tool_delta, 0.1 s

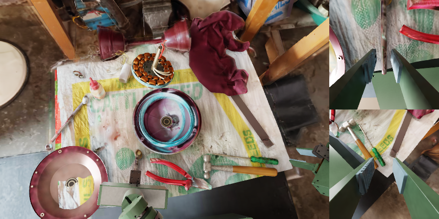R 387 614 92, -34 90 27, 62 0 78, 33. L -60 702 14, -9 99 14, 99 10 -6, 27. Camera 743, 4 94 34, 100 -4 0

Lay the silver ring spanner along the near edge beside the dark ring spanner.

R498502500500500500501 L501499489500500500506
